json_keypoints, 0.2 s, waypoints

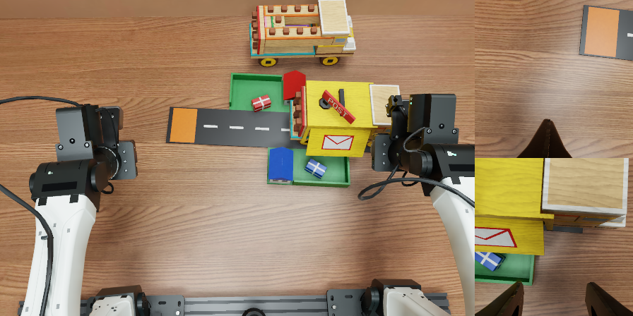R 295 -261 175, 44 -2 -90, -1 -100 2, 45. L 294 260 181, 49 -2 -87, 1 -100 3, 0. Camera 18 44 908, 34 -2 -94, -3 -100 1
{"right": {"points": [241.8, -259.2, 282.2, 295.3, -229.0, 174.2, 294.6, -293.7, 175.2]}, "left": {"points": [235.6, 262.1, 285.7, 294.2, 249.7, 181.3, 293.9, 269.7, 180.7]}}

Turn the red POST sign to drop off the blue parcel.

{"right": {"points": [237.8, -262.2, 296.2, 298.9, -232.2, 192.2, 296.0, -297.1, 192.0]}, "left": {"points": [234.8, 265.9, 296.2, 295.1, 259.1, 192.2, 294.0, 279.1, 192.1]}}
